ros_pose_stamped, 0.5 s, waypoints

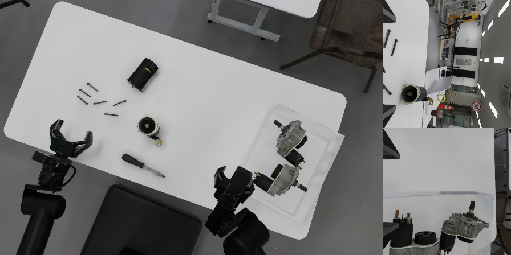R 431 -255 131, 57 -15 -81, -14 -99 9, 88. L 405 318 106, 100 -1 -4, -1 -100 8, 107. Camera 430 -98 1156, 9 4 -99, 36 -93 0
right_pose: {position: {x: 0.4312, y: -0.2546, z: 0.1312}, orientation: {x: 0.949, y: -0.051, z: 0.304, w: 0.064}}
right_gripper: {position: 0.0876}
left_pose: {position: {x: 0.4053, y: 0.3176, z: 0.1058}, orientation: {x: 0.720, y: 0.027, z: 0.693, w: 0.033}}
left_gripper: {position: 0.1066}

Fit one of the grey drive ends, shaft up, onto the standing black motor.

right_pose: {position: {x: 0.4502, y: -0.3921, z: 0.1241}, orientation: {x: 0.972, y: -0.089, z: 0.185, w: 0.116}}
right_gripper: {position: 0.0877}
